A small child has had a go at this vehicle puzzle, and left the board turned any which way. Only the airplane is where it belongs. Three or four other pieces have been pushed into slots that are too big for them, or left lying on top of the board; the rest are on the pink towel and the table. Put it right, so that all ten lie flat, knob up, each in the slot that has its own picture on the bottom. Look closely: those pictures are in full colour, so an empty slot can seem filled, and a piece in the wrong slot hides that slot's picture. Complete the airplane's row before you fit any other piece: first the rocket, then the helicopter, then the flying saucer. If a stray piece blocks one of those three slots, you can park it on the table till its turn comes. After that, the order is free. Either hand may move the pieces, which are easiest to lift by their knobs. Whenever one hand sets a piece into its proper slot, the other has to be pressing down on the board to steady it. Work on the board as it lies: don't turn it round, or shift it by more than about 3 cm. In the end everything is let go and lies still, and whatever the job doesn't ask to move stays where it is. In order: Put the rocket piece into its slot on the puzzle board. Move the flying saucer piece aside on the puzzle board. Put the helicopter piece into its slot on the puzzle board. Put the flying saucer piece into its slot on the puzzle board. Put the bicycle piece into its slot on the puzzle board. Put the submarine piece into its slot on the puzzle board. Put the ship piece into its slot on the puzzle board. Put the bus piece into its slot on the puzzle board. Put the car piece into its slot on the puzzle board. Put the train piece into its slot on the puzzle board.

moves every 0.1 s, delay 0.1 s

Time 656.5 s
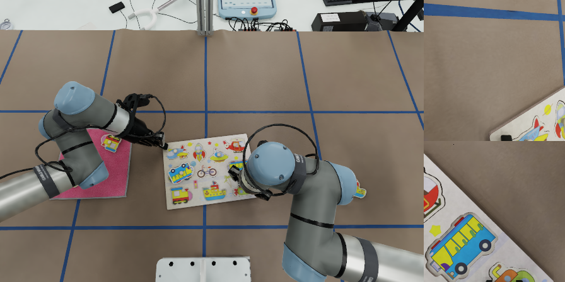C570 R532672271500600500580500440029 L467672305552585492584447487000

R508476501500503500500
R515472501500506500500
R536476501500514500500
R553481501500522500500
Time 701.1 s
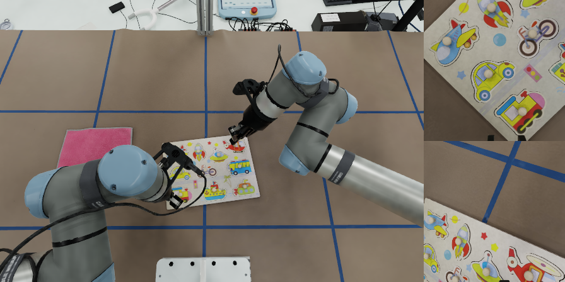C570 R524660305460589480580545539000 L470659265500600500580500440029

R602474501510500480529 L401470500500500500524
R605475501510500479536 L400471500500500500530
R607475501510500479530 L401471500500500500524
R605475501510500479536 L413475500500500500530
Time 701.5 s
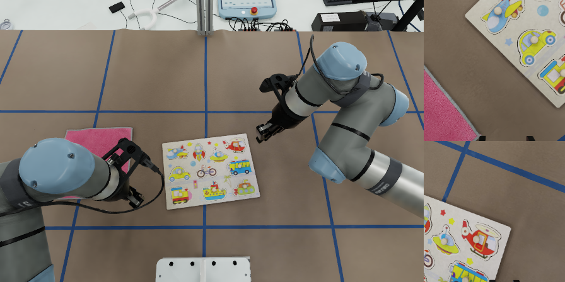C570 R550653305477597489587525543029 L444651265500600500580500440053

R603475501510500480529 L425478500500500500524
R590478501509500482536 L446484500500500500529
R579481501508500485530 L463488500500500500524
R557486501506500489536 L478493500500500500518
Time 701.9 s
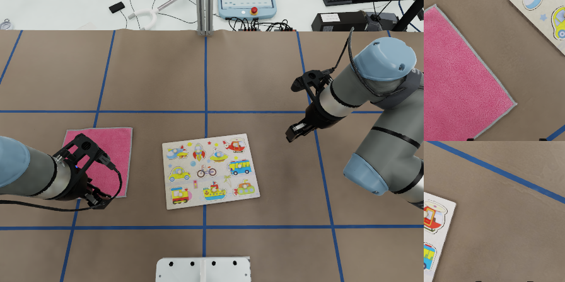C570 R574648305493600497590508544058 L427646265500600500580500440076

R540489501504500492530 L488496500500500500512
R524493501502500495522 L494498500500500500506
R513495501501500497514 L497499500
R507497501501500499507
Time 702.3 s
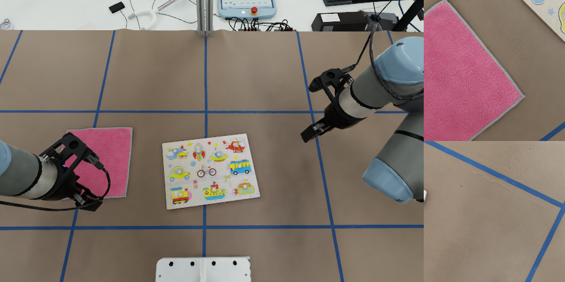C570 R583646305500600500590501544088 L424645265500600500580500440088

R503498501
R502498501
hold
hold
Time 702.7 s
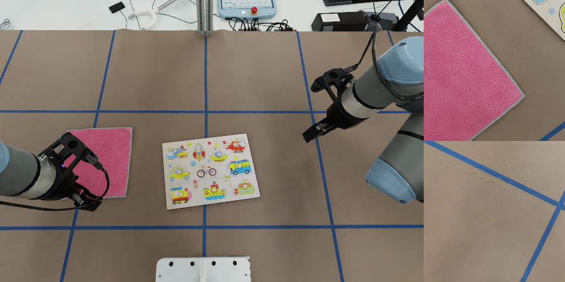C570 R584646305500600500590500544088 L424645265500600500580500440088

hold
hold
hold
hold
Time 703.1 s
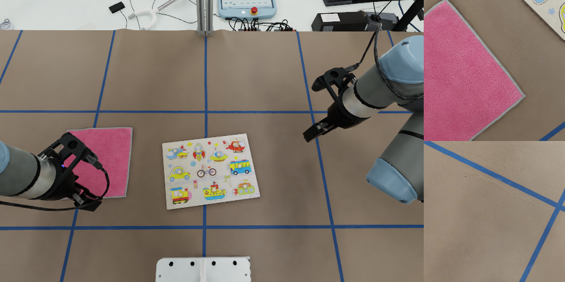C570 R584645306500600500590500544088 L424645265500600500580500440088

hold
hold
hold
hold
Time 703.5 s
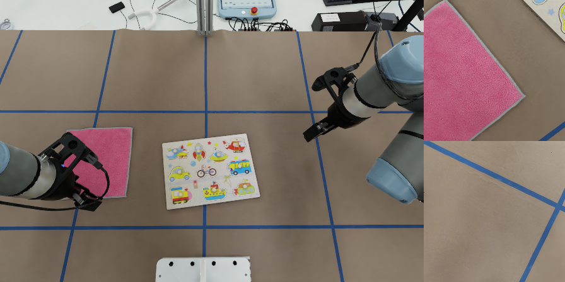C570 R584645306500600500590500544088 L424645265500600500580500440088

hold
hold
hold
hold
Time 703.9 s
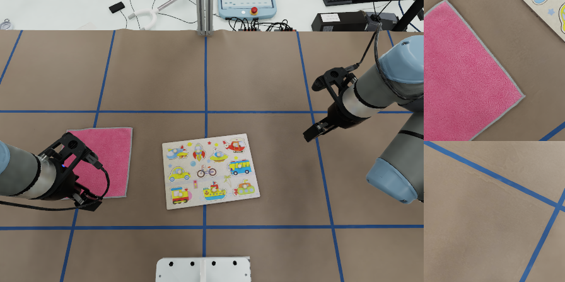C570 R584645306500600500590500544088 L424645265500600500580500440088

hold
hold
hold
hold
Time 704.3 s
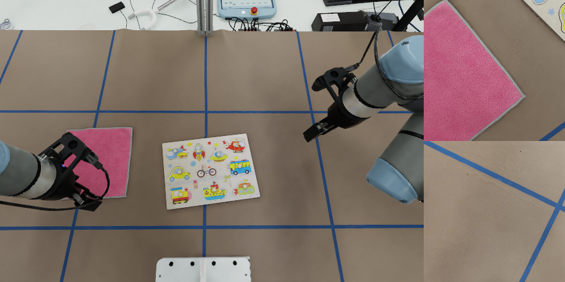C570 R584645306500600500590500544088 L424645265500600500580500440088

done
